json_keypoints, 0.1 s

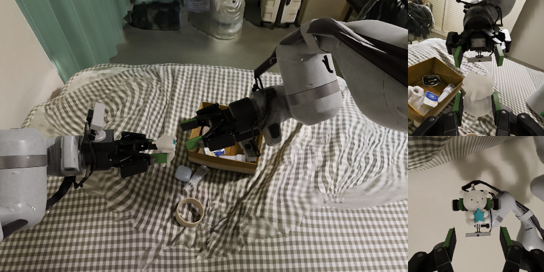R 404 31 310, -24 95 -19, -93 -17 34, 68. L 384 91 277, 13 -98 -17, -92 -18 34, 44. Camera 53 3 834, 55 -2 -83, -4 -100 0
{"right": {"points": [433.1, -83.2, 333.1, 445.1, 38.4, 295.5, 363.3, 23.6, 325.4]}, "left": {"points": [368.7, 208.1, 297.6, 354.3, 85.0, 288.1, 413.8, 96.6, 266.5]}}

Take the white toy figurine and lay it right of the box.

{"right": {"points": [432.9, -81.5, 332.7, 444.4, 40.2, 295.4, 363.0, 25.2, 324.8]}, "left": {"points": [368.8, 208.0, 297.7, 373.0, 88.6, 281.3, 395.2, 92.9, 273.3]}}
